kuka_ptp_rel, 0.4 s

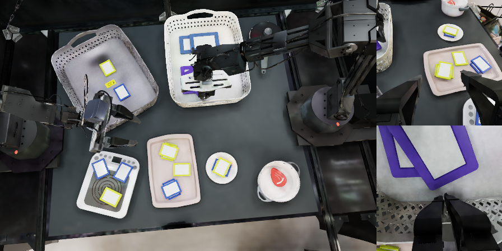R joints -14 15 20 -2 55 77, 94 -99 33, 0 0 -100, 0 -100 0, 0. L joints -1 -19 66 23 -21 -20, -34 112 135, -16 -89 -42, -99 14 8, 54. Camera -232 -28 833, 28 -1 -96, -8 -100 -1

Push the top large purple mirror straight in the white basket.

R: PTP_REL {A1 -0.27, A2 0.92, A3 -0.62, A4 0.08, A5 -0.33, A6 -0.27}
